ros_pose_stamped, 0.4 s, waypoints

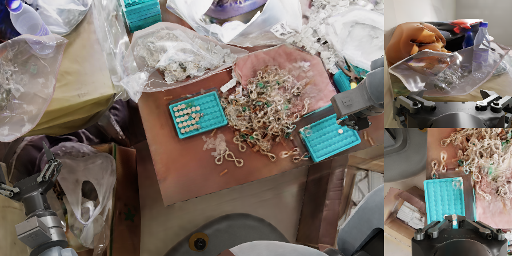R 190 -449 92, 1 0 -100, 96 -26 1, 9. L 536 212 153, 95 -14 -28, -15 -99 -1, 103. Camera 168 -2 1117, 20 -13 -97, -56 -83 0
right_pose: {position: {x: 0.1895, y: -0.4490, z: 0.0921}, orientation: {x: 0.795, y: 0.607, z: 0.003, w: 0.003}}
right_gripper: {position: 0.0092}
left_pose: {position: {x: 0.5356, y: 0.2118, z: 0.1534}, orientation: {x: 0.798, y: -0.064, z: 0.598, w: 0.040}}
left_gripper: {position: 0.1032}

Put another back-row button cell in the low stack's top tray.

right_pose: {position: {x: 0.1625, y: -0.4782, z: 0.0389}, orientation: {x: 0.798, y: 0.603, z: 0.002, w: 0.003}}
right_gripper: {position: 0.0000}
